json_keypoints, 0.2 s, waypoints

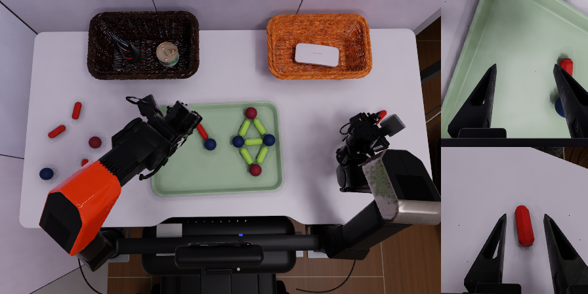R 342 -470 51, 59 -74 -32, -79 -60 -8, 35. L 313 126 85, 37 7 -92, 44 -89 11, 54. Camera 145 -2 874, 15 -1 -99, -2 -100 0
{"right": {"points": [270.7, -381.4, 88.8, 363.9, -453.4, 53.0, 320.1, -486.9, 48.7]}, "left": {"points": [268.2, 116.9, 195.9, 329.4, 92.5, 88.9, 296.8, 158.7, 81.0]}}

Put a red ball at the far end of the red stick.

{"right": {"points": [270.9, -381.2, 88.8, 364.4, -453.1, 53.1, 319.6, -487.1, 48.8]}, "left": {"points": [266.0, 190.8, 194.4, 327.8, 165.7, 88.0, 296.0, 232.3, 79.7]}}
